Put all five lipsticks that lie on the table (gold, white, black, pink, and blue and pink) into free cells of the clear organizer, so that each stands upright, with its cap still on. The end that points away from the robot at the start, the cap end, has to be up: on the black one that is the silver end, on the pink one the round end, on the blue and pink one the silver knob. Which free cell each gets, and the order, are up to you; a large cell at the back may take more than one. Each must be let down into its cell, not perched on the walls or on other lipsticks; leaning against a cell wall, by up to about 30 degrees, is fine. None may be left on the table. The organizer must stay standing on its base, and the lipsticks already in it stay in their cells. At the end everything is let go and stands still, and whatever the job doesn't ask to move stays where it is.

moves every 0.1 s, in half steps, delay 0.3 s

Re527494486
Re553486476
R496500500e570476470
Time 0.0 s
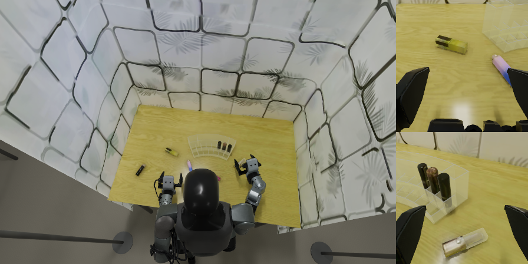C562 R554767361472530591596503528082e547760278 L465772342510534594599503489082e459753253

R490500502500500506500e568472476
R492498501500500506500e566468481
R494498502500500506500
hold
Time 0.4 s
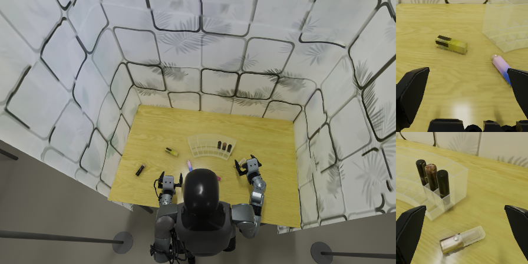C562 R554768360472532591596500529082e554757275 L465772342510534594599503489082e459753253

R506504498
R507502497
R506502498
hold
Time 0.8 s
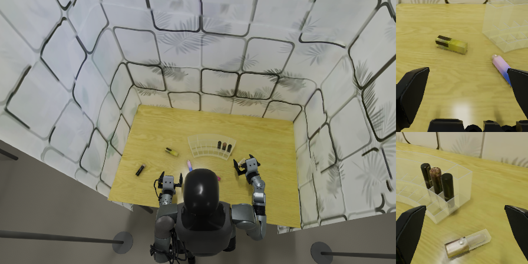C562 R552767361471530591595503530082e559755273 L465772342510534594599503489082e459753253

hold
hold
hold
hold
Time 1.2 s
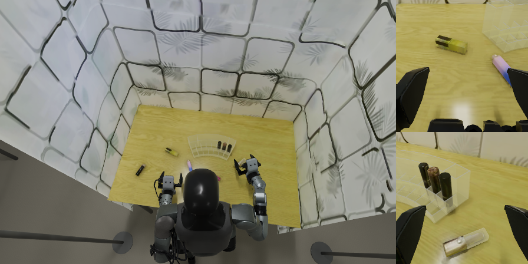C562 R553767360471531591596503529082e561754273 L465772342510534594599503489082e459753253

L474510515488514503460
L445522530476528504460
L408532543455534511472
L382540545440532512491
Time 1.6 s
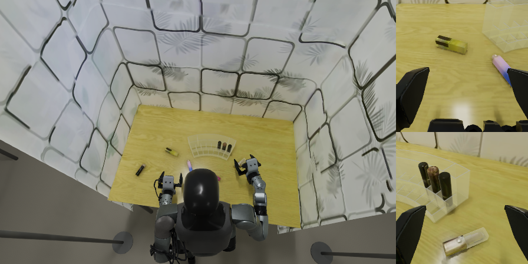C562 R553767360472531591596503529082e561754273 L465772343512534593599503487075e457753255

L371534544432526518500
L367532534426518520500
L375526522426512525500
L384526512427508527500
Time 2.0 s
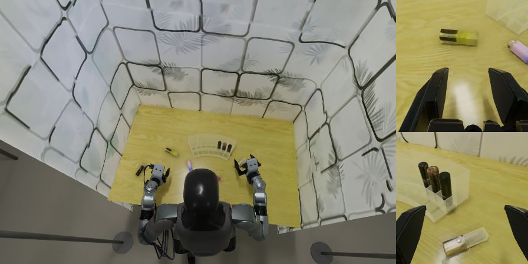C562 R553768360472531591596503529082e561754273 L452776352529557577592506461041e440752272

L400530499430502530500
L410534488432500535500
L427538476435496536500
L434534472436492540500
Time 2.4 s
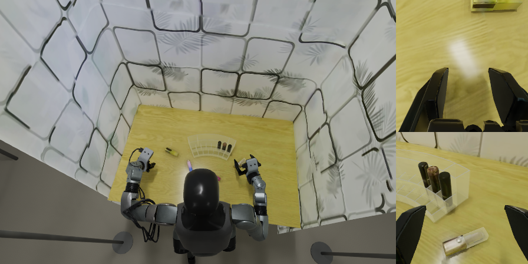C562 R553768360472531591596503529082e561754273 L433778359526586544586501448041e427737295

L452528475449492533500
L458516478460492530500
L466504486479492517500
L474494496493494509500
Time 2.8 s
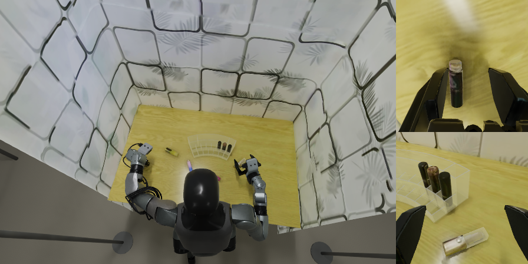C562 R553768360472531591596503529082e561754273 L425785357507600505584497447041e432730312

L484490503502494506500
L493488509503496503500
L493488509503496503500
L490488508503496503500
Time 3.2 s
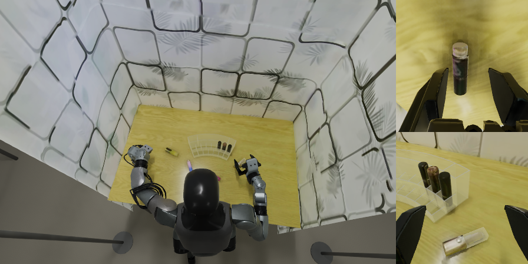C562 R553768360472531591596503529082e561754273 L422787354500600494586497448041e436730317

L494492507
L496494506
L497494503
hold
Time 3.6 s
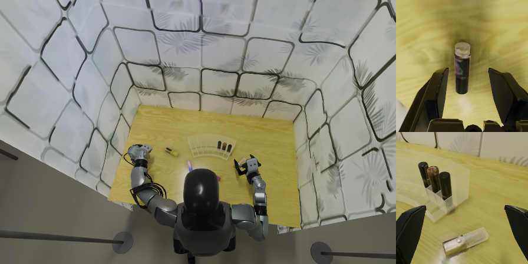C562 R553768360472531591596503529082e561754273 L421786355499600495586498449041e436730317

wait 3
L496524502502500499494
L492548501500502500494
L493556499500500500494
L492546497
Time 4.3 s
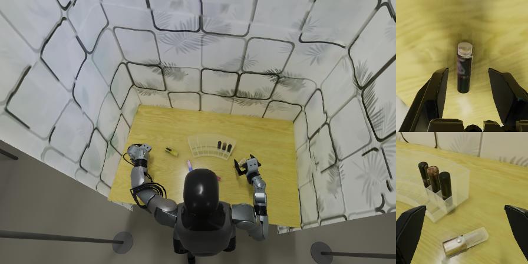C562 R553768360472531591596503529082e561754273 L421786355499600496586499449039e437731318

L495524498
L497512497
L497504499501502502494
L499504498500500500494
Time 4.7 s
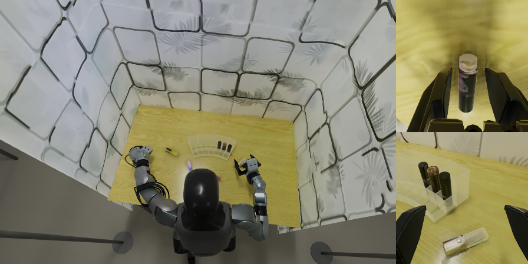C562 R553768360472531591596503529082e561754273 L420794355500600496586498450034e440733320

L499502498500500500488
L499502498498500501488
L502502499500500500488
L501502497500500500489
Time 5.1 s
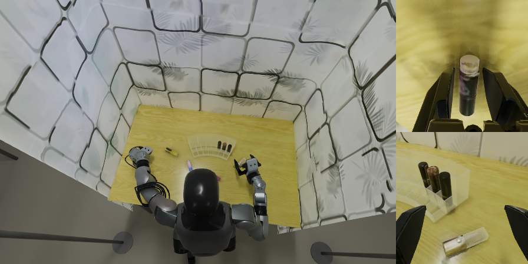C562 R553768360472531591596503529082e561754273 L420794355499600496586499449027e441733320

L502502499500502500494
L502502499500500500494
L499502498499500498494
L502502499499500498504
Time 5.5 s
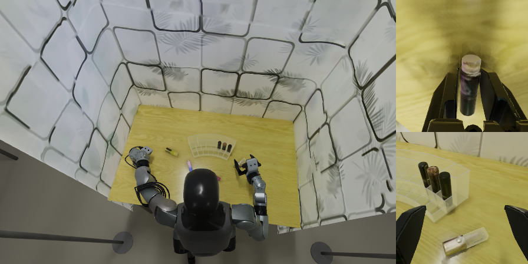C562 R553768360472531591596503529082e561754273 L420794355499600497586499449019e440733320

hold
hold
hold
L506482504502502499500
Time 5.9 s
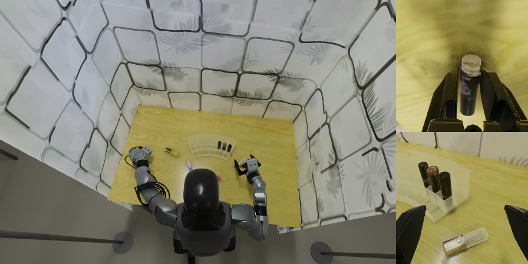C562 R553768360472531591596503529082e561754273 L420794355499600497586499449019e440733320

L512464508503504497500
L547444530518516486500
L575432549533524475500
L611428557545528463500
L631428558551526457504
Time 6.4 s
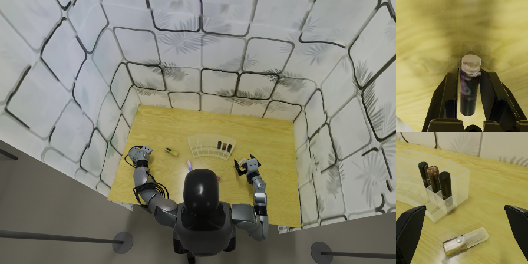C562 R553768360472531591596503529082e561754273 L422790356501600499584499446019e437733317

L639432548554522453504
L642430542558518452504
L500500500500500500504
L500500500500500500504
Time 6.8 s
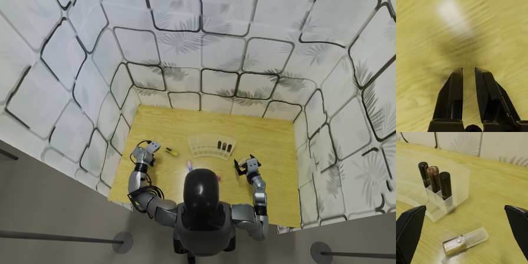C562 R553768360472531591596503529082e561754273 L442781363525594521574495433010e433733312

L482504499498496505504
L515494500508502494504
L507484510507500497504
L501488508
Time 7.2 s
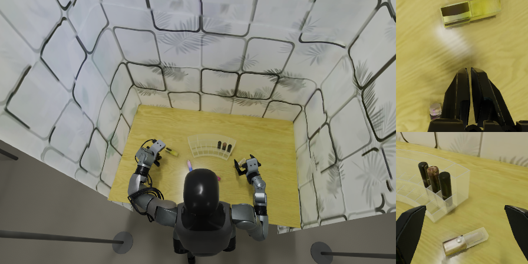C562 R553768360472531591596503529082e561754273 L447781364530592525573494432003e432734310

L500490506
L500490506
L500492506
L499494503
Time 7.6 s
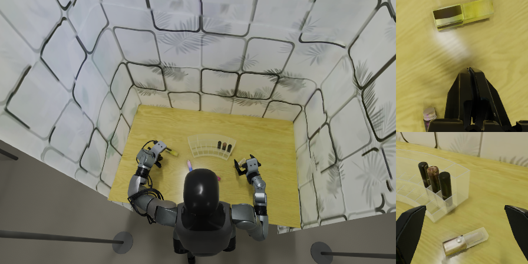C562 R553768360472531591596503529082e561754273 L448781364532591526572494431000e432735309

L499496503
hold
hold
hold
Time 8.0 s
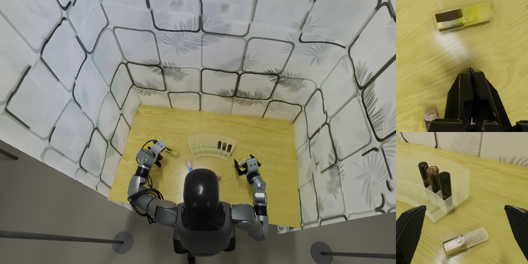C562 R553768360472531591596503529082e561754273 L449780364533591527572494431000e432735309

hold
R504510505489518500460 L443498489482494519540
R510518509480536500460 L390496477462486538540
R508524510467550499472 L360524461450478551528
R508528510457556501491 L362560445445474554509
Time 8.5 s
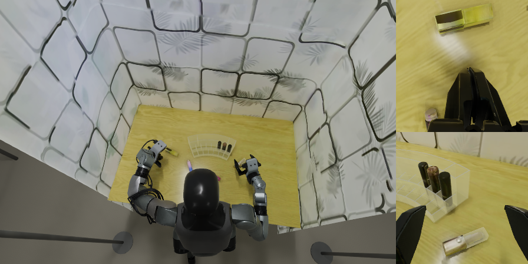C562 R554768361473532591596503527075e560754274 L448779364532591527572495431006e432735310

R506534504447558503500 L407552455461482536500
R509538496443558504500 L450526473478492520500
R509536490448548507500 L479508487492498508500
R507534486455540506500 L493504494
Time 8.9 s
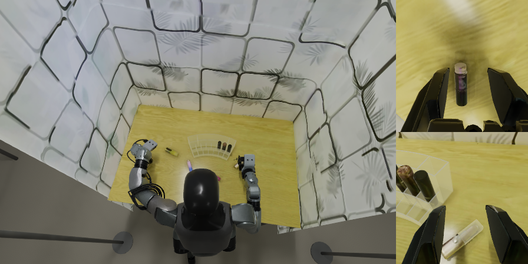C562 R555770364500548588600506497040e554757282 L428783360506600506581498441039e434729316

R509530485461534506500 L498504496
R491522493468526511500 L498502496
R476518495467532520500 L497502497
R473520492462540523500 L498502496
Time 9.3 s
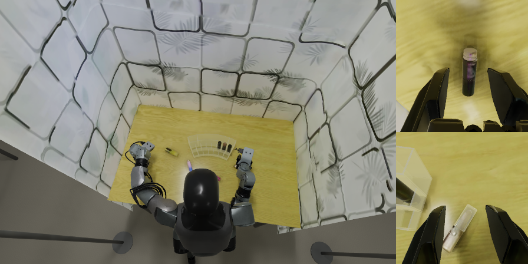C562 R559776363526572565592502461040e541757301 L425784358502600500582499443040e436729318

R466528482459544526500
R466534471457544527500
R464534467465536526500
R467528468472526521500
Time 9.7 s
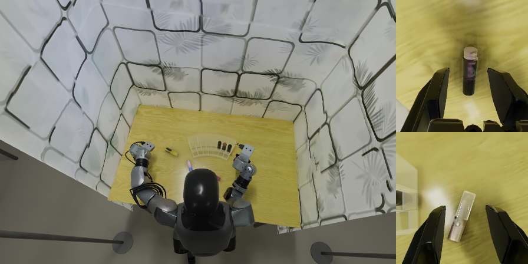C562 R556779361529587541579503439040e535753309 L424785358501600500582499443040e436729317

R478514483485512511500
R487500499494502502500
R492492508
R490488513504494498500
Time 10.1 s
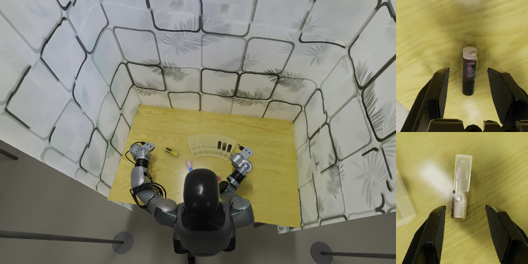C562 R551785355522596520566501425040e528749313 L424785358501600500582499443040e436730317

R489488515504492498500
R487486516504492498500
R490490513504492498500
R496494506
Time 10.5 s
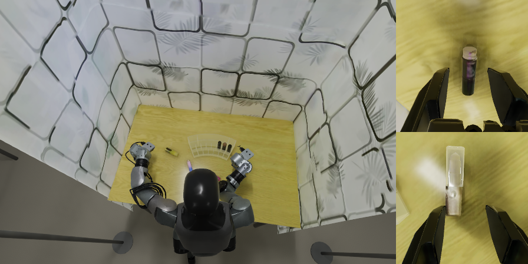C562 R551786354521596517564499423040e527748313 L424785358501600500582499443040e436730317

R499496503
hold
hold
hold
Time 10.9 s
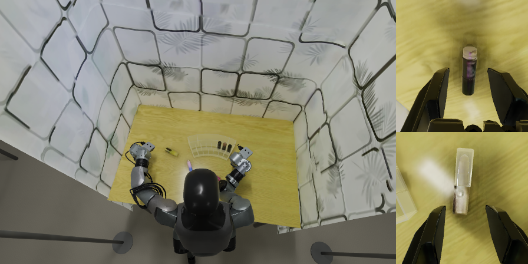C562 R550785356521596518566500425040e527748314 L424785358501600500582499443040e436730317

hold
L500528494497498503494
L496556486493496505494
L497560488495494504500
L496548495
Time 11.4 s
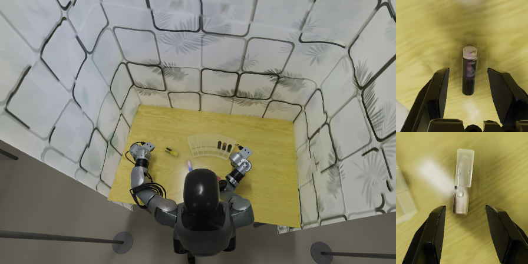C562 R550784356521596519567500425040e527748314 L424785358500600499582499443039e436730317

L496526502
L499512503
L501506502500502500494
L504506498498502501494
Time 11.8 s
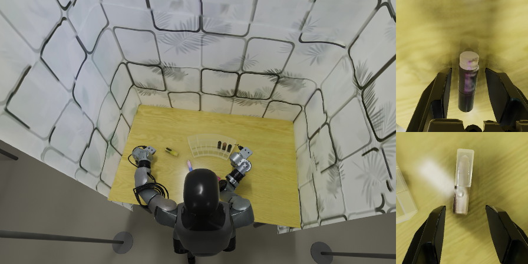C562 R550784356521596519566500425040e527748314 L424794356498600497583499445034e439734318

L504506498498502501488
L504506498498502501488
L504506498498502501488
L502506499498502501489
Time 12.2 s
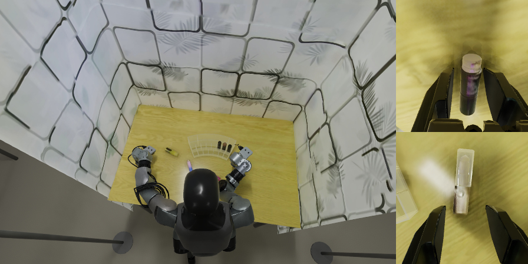C562 R550784356521596519566500425040e527748314 L424794356499600497584499445026e440734319

L501506497498502501490
L501506497500502500494
L504506498500502500494
L503506497500502500494
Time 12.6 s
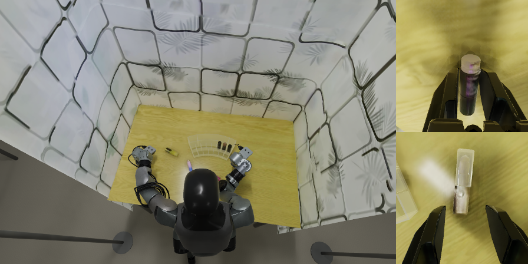C562 R550784356521596519566500425040e527748314 L424794356499600497584499445019e440734319

L501506497497500499504
L503506497
L501506497
L503506497
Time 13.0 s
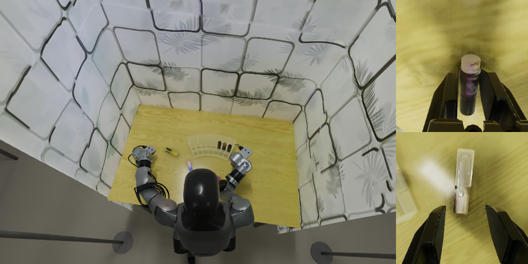C562 R550784356521596519566500425040e527748314 L424794357498600497583500445019e440734319

L503506497
L504506498
L503506497
L506488500502502499500
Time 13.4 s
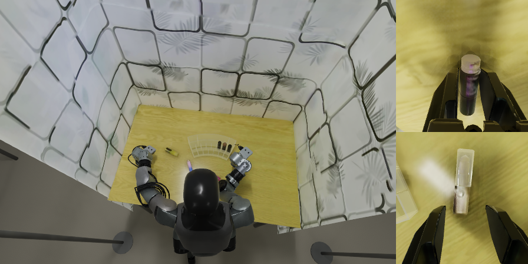C562 R550784356521596519566500425040e527748314 L424794357499600497584499445019e440734319

L510468504505504496500
L543444525524506479500
L572428548542506465500
L610422556556512453500
L633418557565514449500
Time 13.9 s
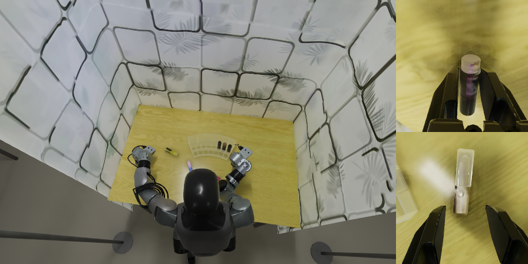C562 R550784356521596519566500425040e527748314 L424792356499600498583500444019e438734317

L644418548569516447500
L647414544571514446500
L650418537572514444500
L645420530572512444500
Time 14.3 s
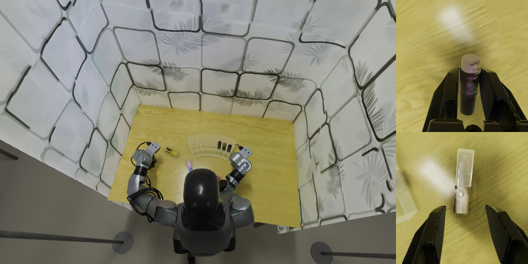C562 R550784356521596519566500425040e527748314 L444782363527592529578497438019e432737307

L641424525573508446500
L638430524571504446500
L635448526567496448500
L630462530565490453500
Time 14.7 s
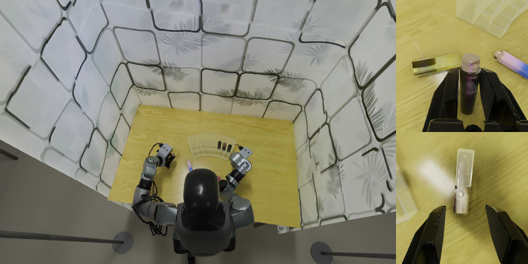C562 R550784356521596519566500425040e527748314 L467774366554565553573495432019e436748299

L612490533552484465500
L593508535542482476500
L564518527526484489500
L545514520517490495500
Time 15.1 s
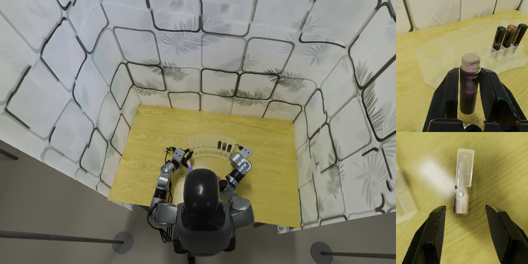C562 R550784356521596519566500425040e527748314 L491768371565522573575497434019e451761293

L524504510510496498500
L514496503506500498500
L510490498
L510486498
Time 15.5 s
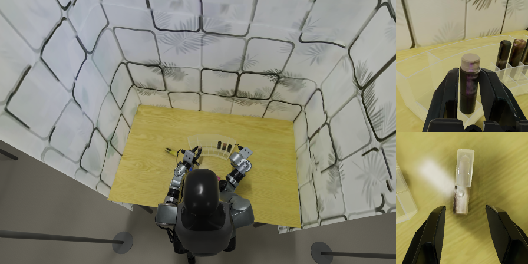C562 R550784356521596519566500425040e527748314 L501772376558508581581500442019e462763293

L510486498
L512486497505502496500
L510488498
L506492500
hold
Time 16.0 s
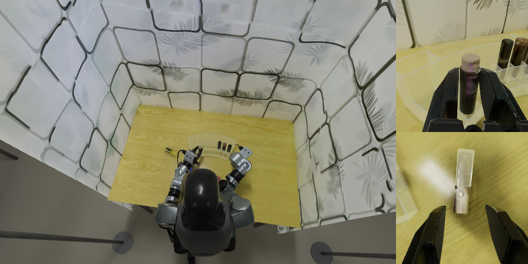C562 R550784356521596519566500425040e527748314 L501772377558507581582501442019e463763294

hold
hold
L498502505
L496506510
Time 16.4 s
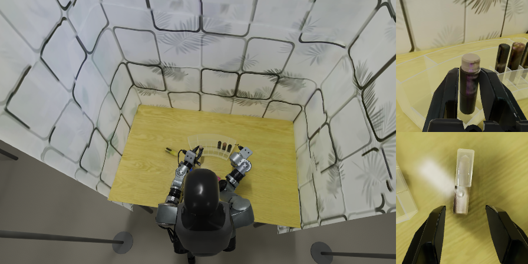C562 R550784356521596519566500425040e527748314 L502771376558505581581501442019e463763294

L497508512
L495512509
L495516504
L496518500
L497518499
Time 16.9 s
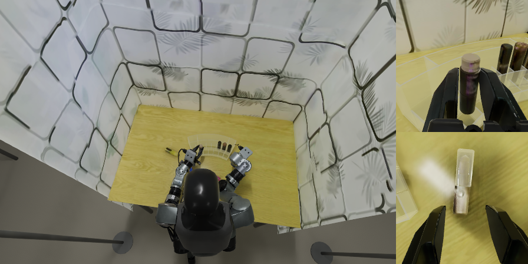C562 R550784356521596519566500425040e527748314 L502772378558505581581502442019e464763296

L498516501
L498516501
L498516501
L498516501
